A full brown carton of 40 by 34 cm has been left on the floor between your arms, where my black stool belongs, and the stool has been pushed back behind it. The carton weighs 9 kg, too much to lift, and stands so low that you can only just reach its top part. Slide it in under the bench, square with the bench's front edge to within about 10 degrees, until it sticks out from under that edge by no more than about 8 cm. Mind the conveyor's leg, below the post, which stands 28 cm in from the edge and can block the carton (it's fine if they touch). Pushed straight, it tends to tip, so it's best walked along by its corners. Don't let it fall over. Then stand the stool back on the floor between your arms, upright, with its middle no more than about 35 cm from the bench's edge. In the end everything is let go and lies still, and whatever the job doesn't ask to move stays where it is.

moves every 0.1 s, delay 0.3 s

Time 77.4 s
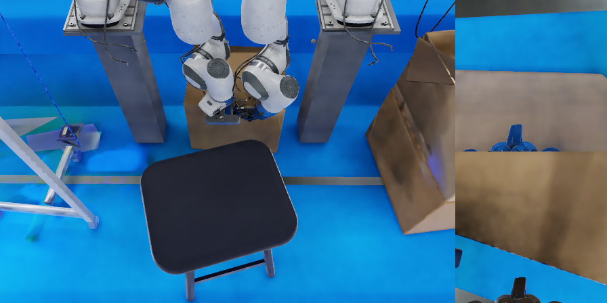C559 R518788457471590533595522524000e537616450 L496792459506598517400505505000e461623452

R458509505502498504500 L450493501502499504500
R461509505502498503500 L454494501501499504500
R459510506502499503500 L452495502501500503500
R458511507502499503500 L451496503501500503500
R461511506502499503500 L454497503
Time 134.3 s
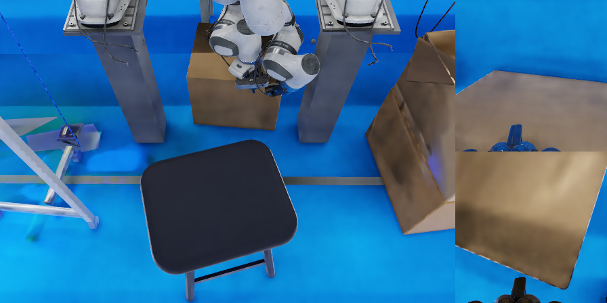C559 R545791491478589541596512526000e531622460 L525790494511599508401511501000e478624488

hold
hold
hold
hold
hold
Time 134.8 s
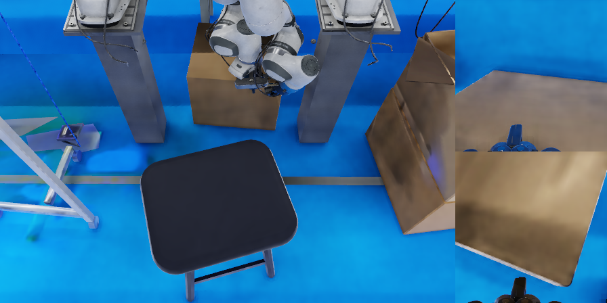C559 R545791491478588542596511526000e531622460 L525790494511599508401511501000e478624488

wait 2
R499504499501501499500 L497504498501500499500
R499507497503502498500 L493508495503501499500
R498510497504503498500 L489512495504501499500
R499513497504503497500 L487515496505501499500
R502511503502502497500 L493511502504500498500
R505509509 L500506508503500497500
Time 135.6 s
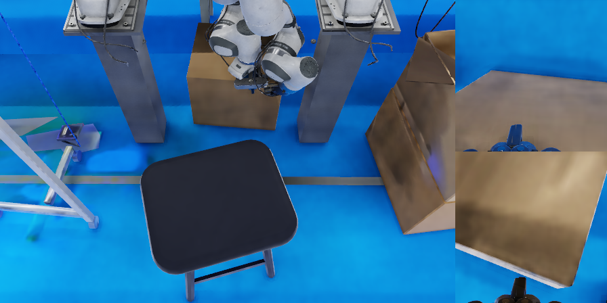C559 R545791491479587544596510525000e532622460 L524791494510599508401510502000e478625488

R507505511 L507501511502499497500
R508501512 L511498511502499496500
R507499511 L513496513501499496500
R509497514 L515494516501499496500
R511495517 L517492519501499496500
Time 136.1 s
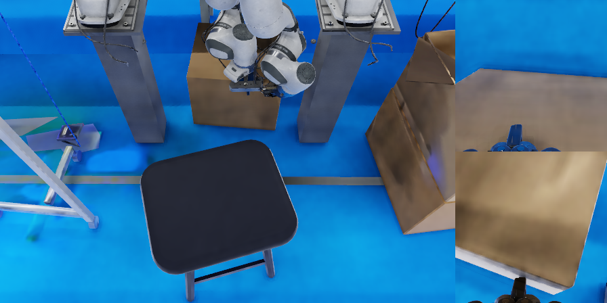C559 R545793492482586548597508523000e532624461 L520793495509599511400508504000e477627485

R513493520e494496508 L519490522501499496500
R515490523e493495508 L520488526501499496500
R517488527 L522486529502499497500
R519486530 L523485533502499497500
R522484533502502499500 L524483537502499497500
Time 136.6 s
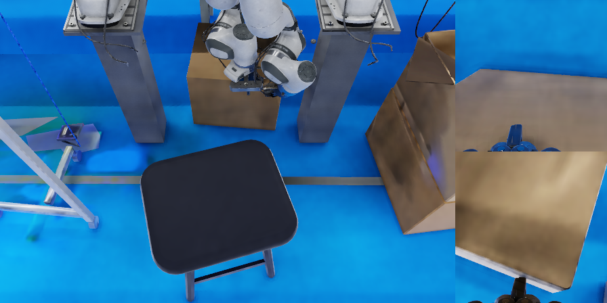C559 R546793492481587546597508525000e532624461 L520793495509599511400508504000e477626486

R523482538504503498500 L524482540504498495500
R525480542507503497500 L524481544506497494500
R526479546509504496500 L525479548508496493500
R500500500500500500500 L500500500500500500500
R500500500 L500500500
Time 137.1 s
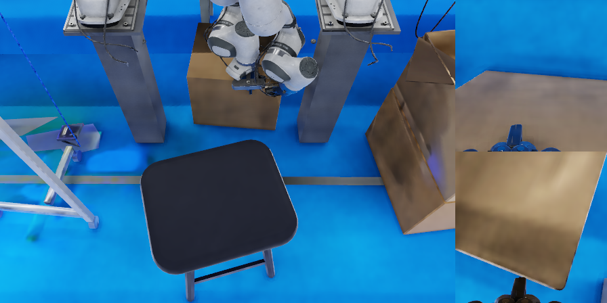C559 R547792492481588544596508525000e531623462 L522792494509599509400509504000e478625488

R497503496
R497503496
R497503497
R499502498
R500502499
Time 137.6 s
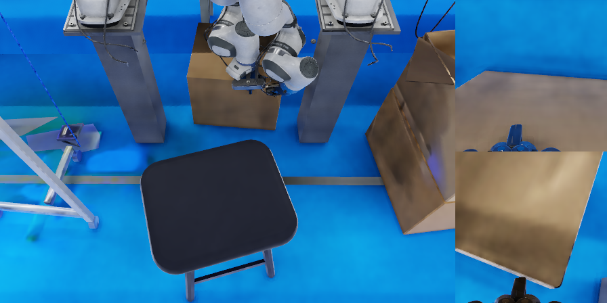C559 R547792492481588544596508525000e531623462 L522792495509599509400509504000e478625488

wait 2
R499504498501501499500 L500502497501499499500
R498505497 L500504494502498498500
R498507497 L499506494503498498500
R498508498501501498500 L499508495504497497500
R500506505 L501507500504498497500
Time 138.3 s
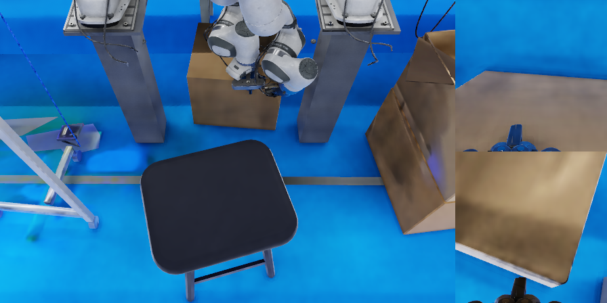C559 R546792491481588544597508525000e531623462 L522792495509599509400509504000e478625488

R503503510 L504505505503498497500
R505500513 L507502509502499497500
R506497515 L509500511502499497500
R506494515 L510498513502499497500
R508492517 L511496516502499497500
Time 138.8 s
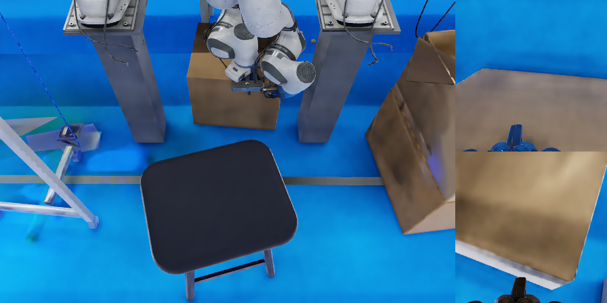C559 R546794492483587546597507524000e531625462 L521793495509599511400509503000e477626486

R510490520e492493508 L513494519502499497500
R511488524e492492508 L514493522502499497500
R513486527 L515491524502499497500
R514484530 L516489527502499497500
R516482532502503500500 L517488529502499497500
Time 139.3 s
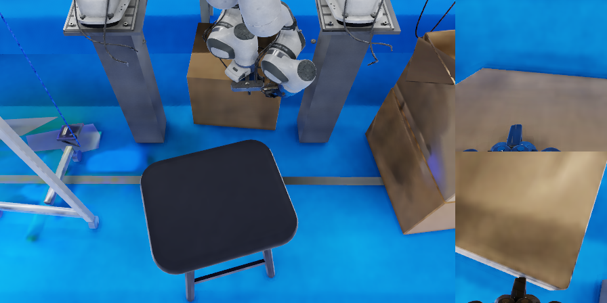C559 R547794492482588545596507526000e531625463 L521793495509599511400509503000e477626486

R517481535502503500500 L518486532502499497500
R517481535503503499500 L518487532502499497500
R516482535504503499500 L517487532503499497500
R515483535504503499500 L516488532503500497500
R514484535504503499500 L516488532504499497500
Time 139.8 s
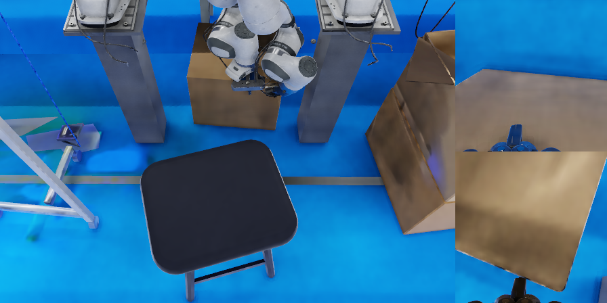C559 R547794492482589542596508526000e530624464 L522793495509599510400509502000e477626487

R514484535504503499500 L515488532504499497500
R514484535504503499500 L515488532504499497500
R514484535504503499500 L515488532504499497500
R514484535504503499500 L515488532504499497500
R514484535504503499500 L515488532504499497500
R514484535504503499500 L515488532504499497500
R514484535504503499500 L515488532504499497500
R514484535504503499500 L515488532504499497500
R514484535504503499500 L515488532504499497500
R500500500500500500500 L500500500500500500500
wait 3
R499500499502501500500 L499501497501503499500
R499500497505502500500 L498502494503506499500
R498500497506502500500 L497503494504508498500
R498501498506501500500 L496504495504510498500
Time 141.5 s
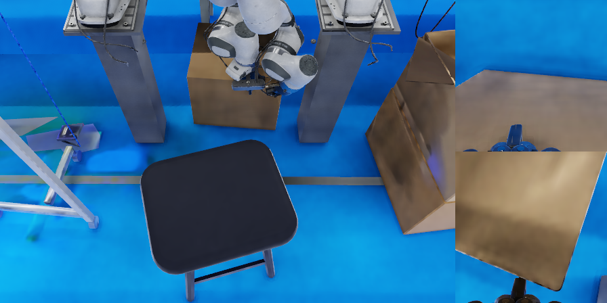C559 R548793492482589542596507526000e530624464 L522792495509599509400509503000e477626487

R500500504504500501500 L497503500504508498500
R502499510 L500501506503506497500
R504497513 L502498510502504497500
R505495514 L503496510501503497500
R506493516 L504494513501503497500
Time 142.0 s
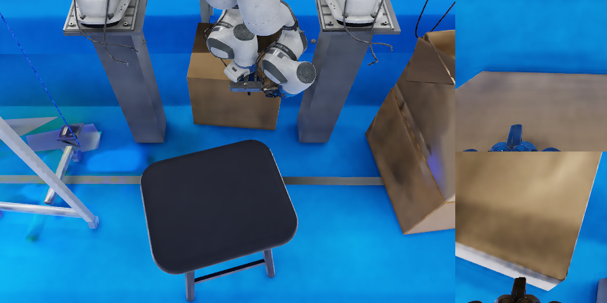C559 R547793492484587547597505524000e530624464 L521793495509599511401508509000e477627485

R509491519 L505493516501502497500
R511489522 L505491520501502497500
R512487526 L506489523501501497500
R514485529 L507488526
R516483532 L507486529
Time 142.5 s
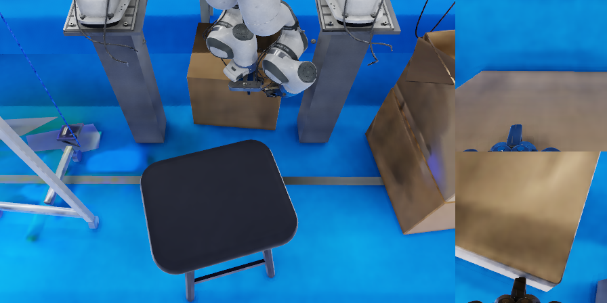C559 R548793492483587547597505524000e530624464 L521793495510599511401508511000e477627485

R518482535504501500500e495491502 L508484532502501498500
R519480539505502499500e494491502 L509482535503501498500
R521478542506503498500 L510481538504502497500
R522477546507503498500 L510480540504502496500
R523476549508504497500 L511480543505503495500
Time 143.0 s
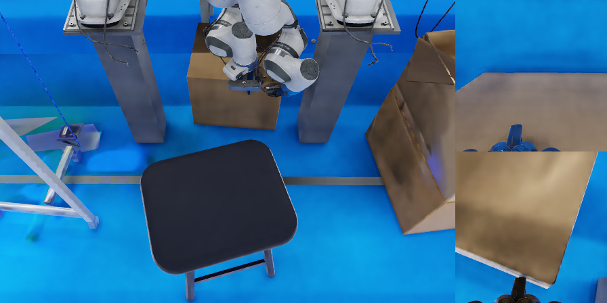C559 R549793492482588545596507526000e530624464 L521792495511599509401510512000e477626487

R524475553510505496500 L511479546506503494500
R525474556511505495500 L512479548506504494500
R525473558512505494500 L512478550507504494500
R523475556511505495500 L510480548507503495500
R520477553510504496500 L508482547507502497500
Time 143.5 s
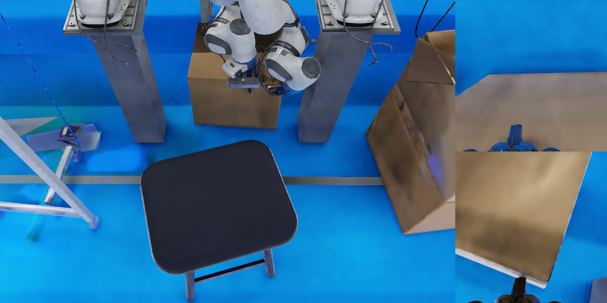C559 R551791493483587546597505525000e530623464 L522790495514599508402513514000e478625487

R516479550509503497500 L506485545508501498500
R515480549508503497500 L505486544507501498500
R514480548508503498500 L505487543507501498500
R514480548508503498500 L505487543507500499500
R514480548508503498500 L505487543507500499500
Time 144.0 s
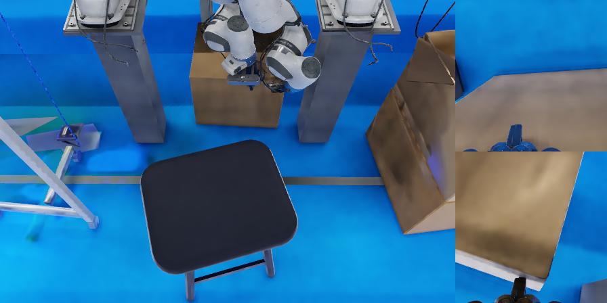C559 R553790495486586549597502524000e529622464 L524789497518598507403516517000e478624488

R514480548508503498500 L505487543507500499500
R514480548508503498500 L505487543507500499500
R514480548508503498500 L505487543507500499500
R514480548508503498500 L505487543507500499500
R514480548508503498500 L505487543507500499500
R514480548508503498500 L505487543507500499500
R500500500500500500500 L500500500500500500500
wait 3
R499502502501500499500e505503493
R494508501502501499500e518508478
R487514496502502499500e531513464
R483515493e536515460
R484512492e530512467
R490508493499497501500
R496505497
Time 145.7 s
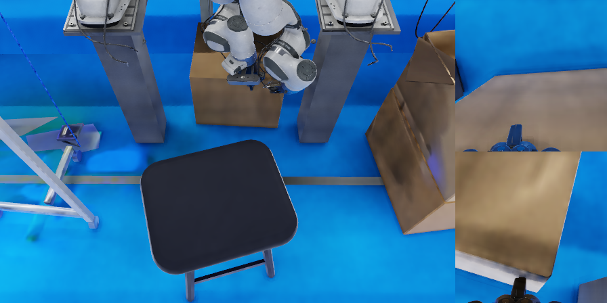C559 R552791495490586551598499520000e532623461 L524788497518598507403516517000e478624488

R498503501
R498502502
R498501501
hold
hold
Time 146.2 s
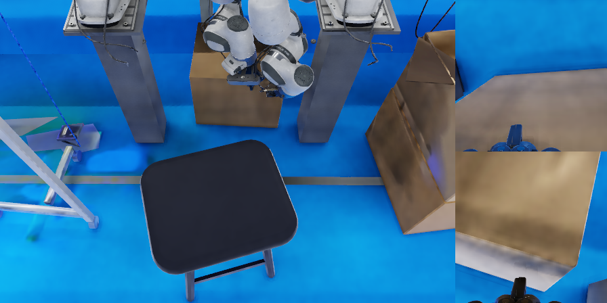C559 R549794494488585551598500522000e538626454 L524788497518598507403516517000e478624488

hold
hold
hold
hold
hold
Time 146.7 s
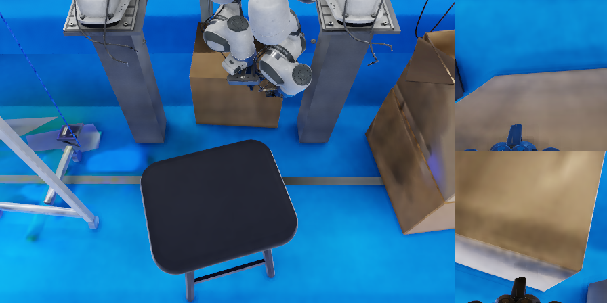C559 R549794494489586550597500522000e538626454 L524788497518598507403516517000e478624488

hold
hold
hold
hold
hold
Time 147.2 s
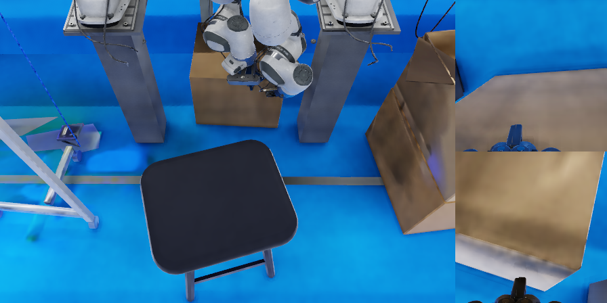C559 R549794494488586550597500522000e538626453 L524788497518598507403516517000e478624488

R500500501 L496505498502500503500
R500500503 L493511495504500505500
R500500503 L489516495505501507500
R500500503499499500500 L487519495506501507500
R501499507 L491516500504501504500
R502498512e492499509 L495511506
R504496514e491497510 L499506509
